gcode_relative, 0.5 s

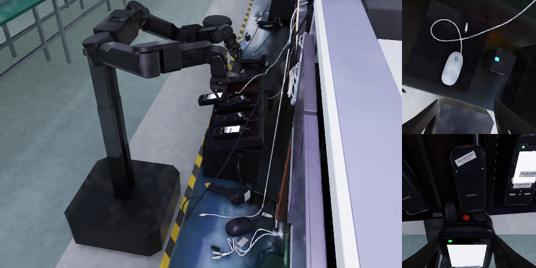R 631 -236 357, 9 0 -100, -2 -100 0, 54. L 646 296 261, 42 -3 -91, 33 -93 18, 58. Base. Camera 802 -1519 1143, -16 78 -61, 98 20 0

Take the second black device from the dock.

T1 G91 G1 X0.0 Y0.0 Z0.0 A0.0 B0.0 C0.0 S12.6
T2 G91 G1 X-21.4 Y-16.8 Z45.1 A7.3 B-1.2 C0.4 S72.8
M100 (base) 0.0 0.0 0.1
